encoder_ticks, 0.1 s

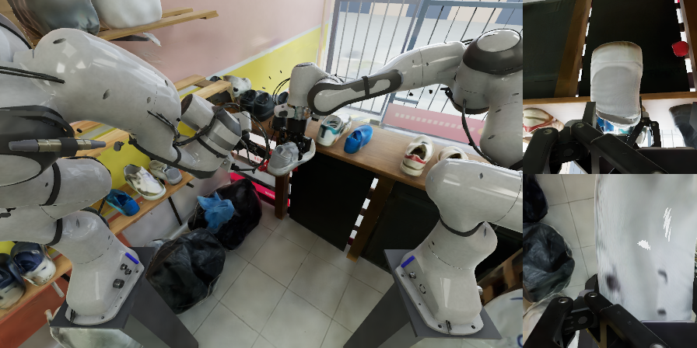R joints 150 -63 -101 -113 -59 112 -65, 440 -101 120, -14 8 -99, -68 -73 4, 74. L joints -142 30 83 -139 -111 162 79, 355 22 198, 40 -52 -75, 74 67 -6, 89. Camera -331 -22 720, 74 5 -67, 3 -100 -4
3751,1328,898,760,1380,3319,1312,74,430,2395,2988,466,784,3887,2946,89

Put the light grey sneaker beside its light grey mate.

3748,1324,900,756,1374,3320,1316,50,449,2392,2967,500,834,3903,2885,89
